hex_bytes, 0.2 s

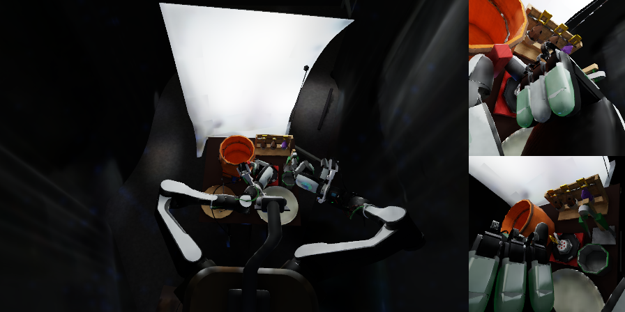R 289 1006 568, 18 63 76, 98 -15 -11, 94, tips 40 132 71, 42 10 78, 22 76 6, 35 73 -11, 48 73 -25. L 44 1112 606, -42 64 64, 86 5 52, 14, tips 32 -90 71, 31 -49 73, 20 -73 13, 36 -71 1, 49 -73 -16. Camera 1256, -2 86 51, 100 2 0

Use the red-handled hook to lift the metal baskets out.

8008008008008008000008008008008008008008008008008008008008008008007FC806801800800800FFF800800800800800800800800800800800800800800800
